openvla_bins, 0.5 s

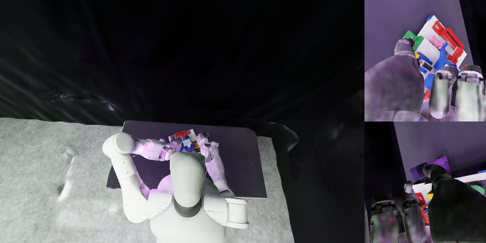R 173 125 1361, 35 -14 92, 56 82 -9, 34, tips -41 -73 200, -37 -114 198, -18 -75 99, 1 -78 91, 19 -87 80. L -63 162 1270, -27 -21 94, 94 -28 21, 80, tips -55 52 200, -56 146 200, -17 75 101, 3 76 93, 21 82 84. Camera 1324, 2 -53 -85

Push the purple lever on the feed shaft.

125 123 132 124 135 121 99 128 128 128 128 128 128 128 128 128 128 128 128 128 128 128 128 128 128 128 128 128 223 128 128 128 128 128 128 128 128 128 128 128 128 128 128 128
